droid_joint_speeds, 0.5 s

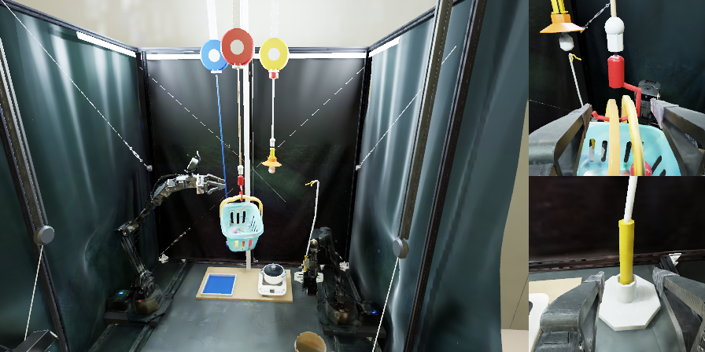R joints -15 15 74 76 -85 1, 255 -334 118, 100 0 -8, 0 -100 -2, 49. L joints -4 -17 -30 26 48 -17, 50 82 677, 26 -96 1, -96 -26 -2, 59. Camera -999 -168 1026, 96 6 -28, 6 -100 1

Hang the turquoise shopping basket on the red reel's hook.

[0.00, 0.00, 0.00, 0.00, 0.00, 0.00, 0.18, -0.07, -0.06, 0.02, 0.07, 0.05, -0.03, 0.00]
